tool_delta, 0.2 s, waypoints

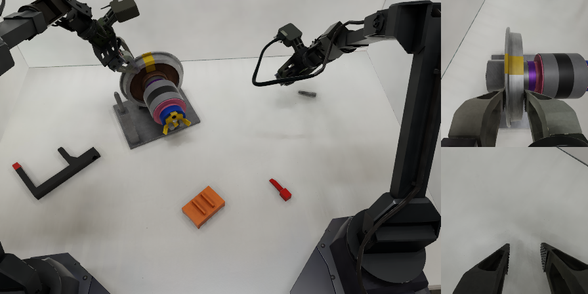R 184 656 692, -31 85 43, 80 -2 60, 30. L -220 534 609, 44 87 21, 44 -1 -90, 23. Camera 715, -1 83 56, 100 1 0

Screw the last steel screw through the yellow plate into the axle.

R458556487523501473501 L500501500500500501477
